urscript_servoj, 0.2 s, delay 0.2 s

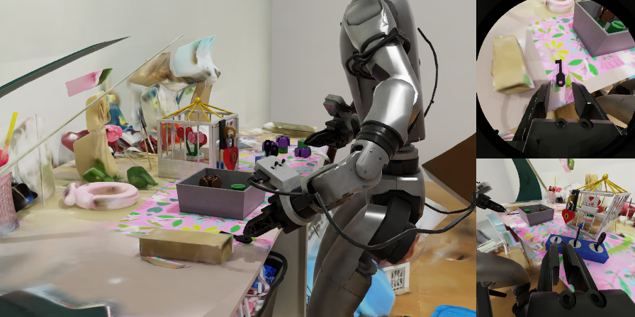R joints 10 -45 52 16 17 -61 0, 125 -88 78, 68 72 -14, 73 -68 1, 7. L joints 15 46 19 46 -31 -27 -59, 144 349 28, 75 -32 -57, -39 -92 1, 34. Camera -66 1226 368, 26 -94 -24, -96 -26 0
servoj([0.1823, -0.7807, 0.9117, 0.2813, 0.2891, -1.0606, 0.0086]) # right
rq_move(235) # right
servoj([0.2705, 0.8072, 0.3377, 0.8105, -0.5388, -0.4746, -1.0224]) # left
rq_move(150) # left

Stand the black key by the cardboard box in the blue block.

rq_move(234) # right
servoj([0.1180, 0.7874, 0.2919, 0.9873, -0.4661, -0.5414, -1.0287]) # left
rq_move(165) # left
